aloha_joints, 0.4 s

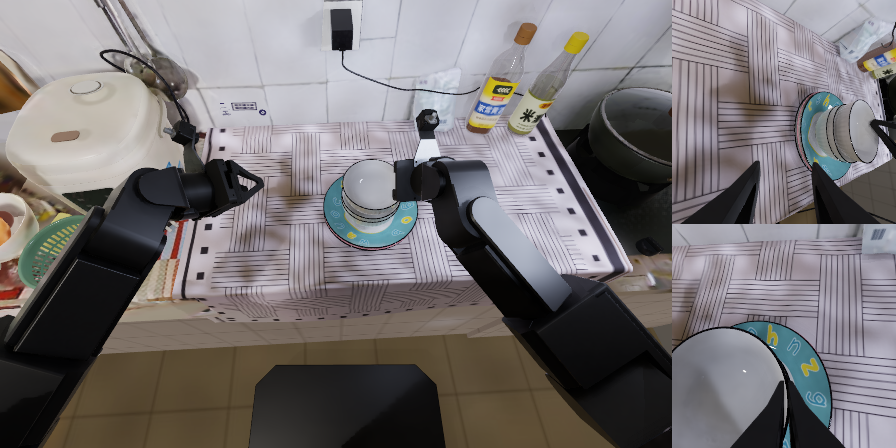R joints -17 16 36 -102 -24 -31 63, 572 -97 123, 63 22 -74, 17 -98 -15, 3. L joints 8 -32 -20 113 69 31 -52, 525 175 159, 56 -53 -63, -5 -79 61, 38. Torso joints 20. Base. Camera 219 27 572, 49 0 -87, 0 -100 -1
[0.147, -0.566, -0.345, 1.979, 1.212, 0.535, -0.902, 0.38, -0.303, 0.279, 0.622, -1.786, -0.418, -0.534, 1.101, 0.03, 0.020, 0.000, 0.000, 0.000]

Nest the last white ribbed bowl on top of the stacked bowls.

[0.147, -0.566, -0.345, 1.979, 1.212, 0.535, -0.902, 0.40, -0.293, 0.276, 0.628, -1.765, -0.416, -0.529, 1.080, 0.00, 0.020, 0.000, 0.000, 0.000]
